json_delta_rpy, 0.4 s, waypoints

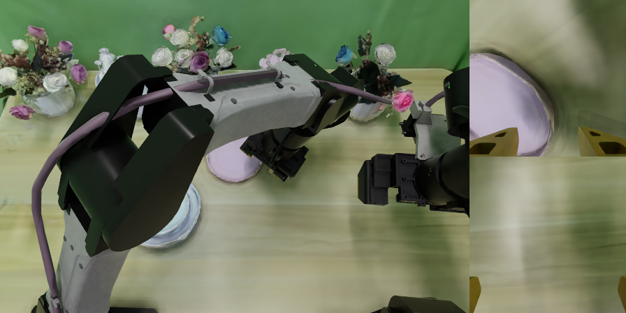R 196 -240 132, 25 -1 -97, -6 -100 -1, 93. L 293 -39 37, 16 22 -96, -53 -80 -27, 39. Camera 1 2 589, 48 2 -88, 3 -100 -1

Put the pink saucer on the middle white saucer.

{"right": {"position": {"x": 0.1, "y": 0.3, "z": 0.0}, "rotation": {"roll": 0.0, "pitch": 0.0, "yaw": 0.1}, "grip": 1.00}, "left": {"position": {"x": -6.8, "y": 7.1, "z": -28.8}, "rotation": {"roll": 1.2, "pitch": 1.3, "yaw": 0.5}}}
